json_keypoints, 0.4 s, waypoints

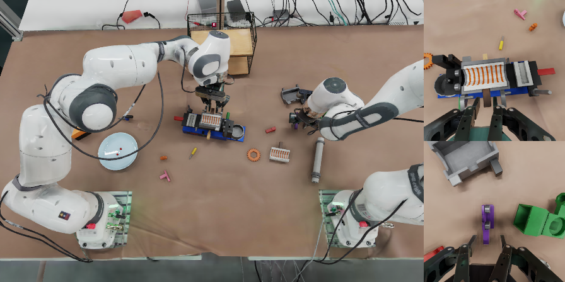R 377 -363 25, 2 0 -100, -17 -99 0, 47. L 433 43 102, -34 7 -94, 26 96 -3, 25. Camera -57 34 1055, 33 2 -94, -1 -100 -2
{"right": {"points": [374.8, -362.9, 145.0, 382.4, -330.2, 25.0, 370.8, -396.6, 25.1]}, "left": {"points": [474.3, 34.8, 214.7, 439.4, 64.8, 101.5, 427.4, 21.0, 102.7]}}

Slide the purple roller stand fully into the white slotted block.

{"right": {"points": [377.5, -358.3, 136.4, 384.7, -325.6, 16.3, 372.7, -391.7, 16.4]}, "left": {"points": [474.1, 34.8, 214.7, 439.2, 64.7, 101.5, 427.2, 21.0, 102.8]}}
